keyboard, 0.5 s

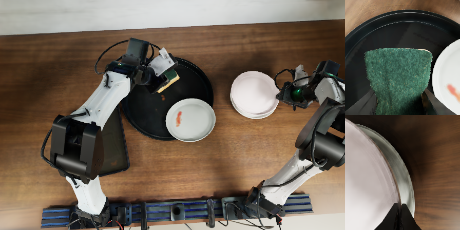R 399 877 409, -26 91 32, 93 33 -18, 3. L -33 788 439, 50 79 36, 57 1 -82, 41. Camera 929, 0 93 36, 100 0 0

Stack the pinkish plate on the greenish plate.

R> r1 x3 L> x41
